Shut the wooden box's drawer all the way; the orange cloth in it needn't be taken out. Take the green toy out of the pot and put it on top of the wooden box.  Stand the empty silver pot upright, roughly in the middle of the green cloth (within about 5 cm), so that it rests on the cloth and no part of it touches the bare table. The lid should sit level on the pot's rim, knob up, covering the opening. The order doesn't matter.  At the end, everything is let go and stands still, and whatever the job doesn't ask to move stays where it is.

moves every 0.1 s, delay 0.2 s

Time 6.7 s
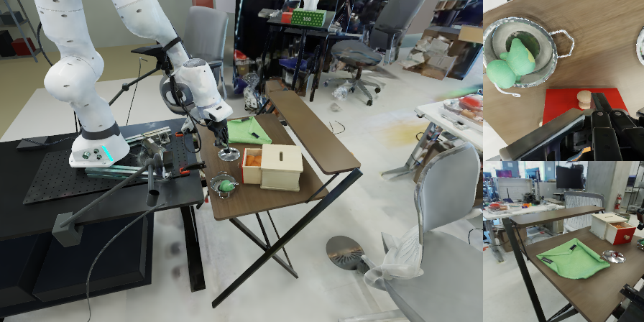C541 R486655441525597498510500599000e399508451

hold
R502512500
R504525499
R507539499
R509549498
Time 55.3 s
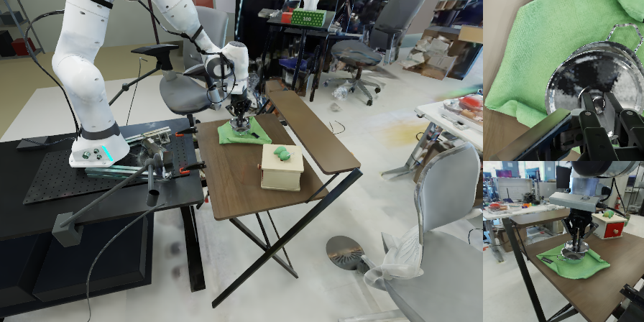C541 R497665514502600501583498556017e412523485

R505513506
R505512505
R505512505
R505511505
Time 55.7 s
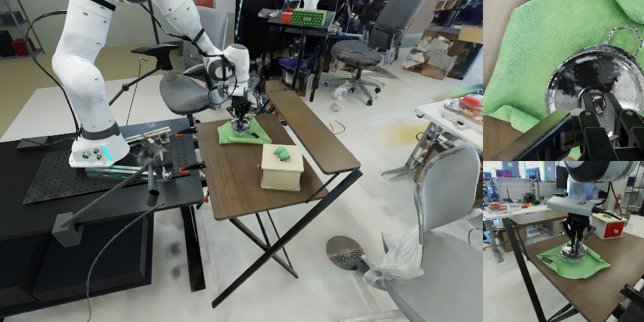C541 R497668515501600500583499556017e413525487

R505510505
R506509505
R506507505
R506506505
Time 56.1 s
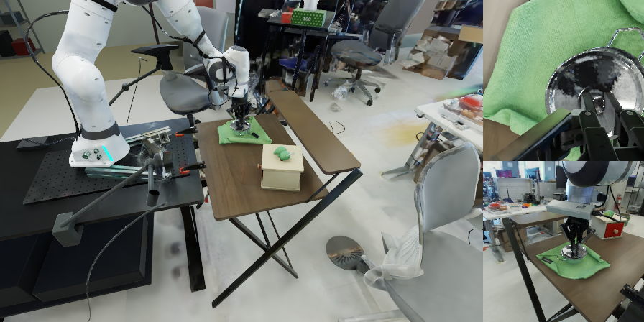C541 R497670515500600500583500556017e414527488

R506505505
R506505505
R505504504
R504503502
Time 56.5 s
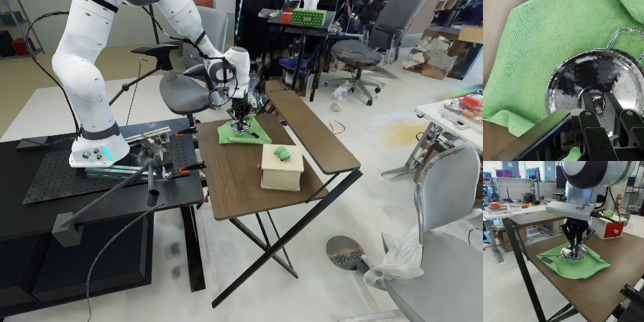C541 R497671515500600500583500556017e414527488

R502502500
hold
hold
hold
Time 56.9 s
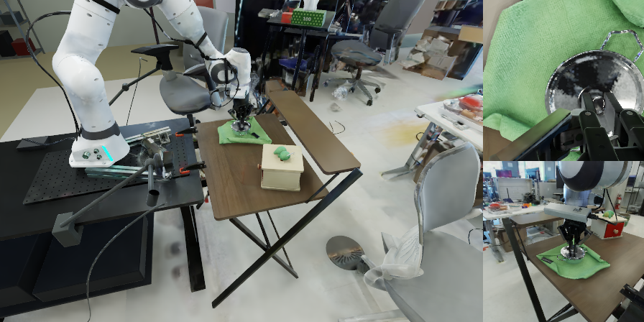C541 R499672516501600500583500556017e416529489

hold
hold
hold
hold
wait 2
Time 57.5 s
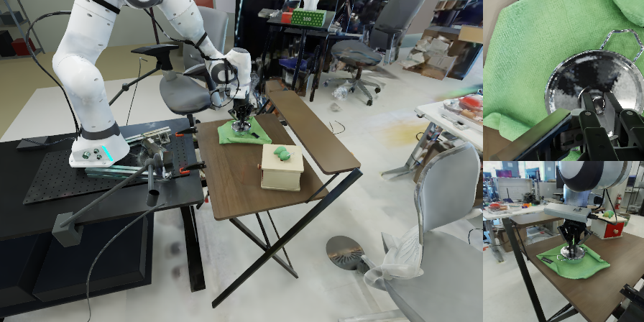C541 R499672516501600500582500557017e416529489

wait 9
R499499500501500501540
R499498500501500501540
R500498500501500500540
R500498501501500500540
